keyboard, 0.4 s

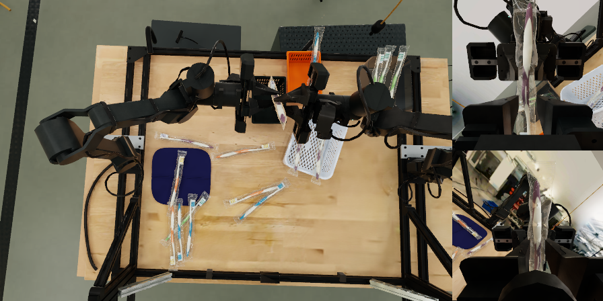R 121 593 168, -100 -5 4, 6 -70 71, 17. L 117 617 190, 100 5 -4, -6 70 -71, 21. Camera 873, 0 100 10, 100 0 0

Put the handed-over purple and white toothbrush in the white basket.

R> d1 r1 w1 x17 L> f1 s1 z22
